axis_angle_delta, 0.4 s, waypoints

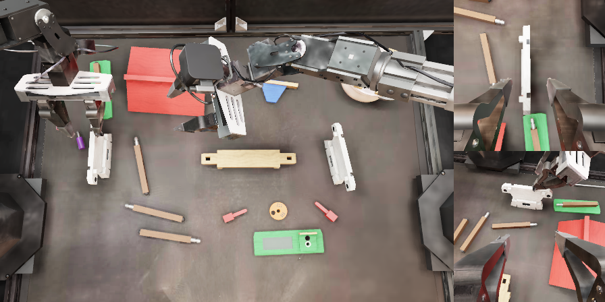R 180 86 186, -17 83 -52, 98 21 1, 51. L 169 271 107, -50 -1 -87, 0 100 -1, 40. Camera 4 -1 705, 20 1 -98, -1 -100 -1

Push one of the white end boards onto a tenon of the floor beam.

right position: 0.0 0.0 0.0; rotation: -0.81 -0.03 0.58 0.1; gripper: 5.2
left position: -2.1 -0.2 -3.9; rotation: -0.79 -0.02 -0.61 0.1
